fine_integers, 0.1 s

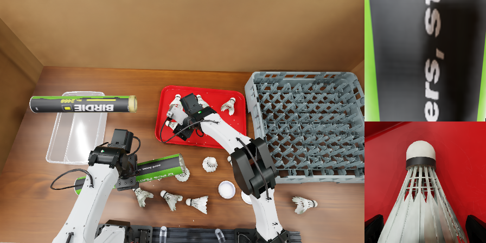R 431 60 30, 18 38 -91, 89 -45 -1, 74. L 200 228 123, -1 -5 -100, 98 18 -2, 67. Camera 75 54 891, 41 0 -91, 3 -100 1
43066,6029,2976,-24382,-14970,-5251,7354,20018,22800,12264,19856,23946,-716,6711

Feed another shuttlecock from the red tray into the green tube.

42985,6227,2465,-24172,-15201,-5284,7376,20001,22819,12258,19857,23967,-724,2606
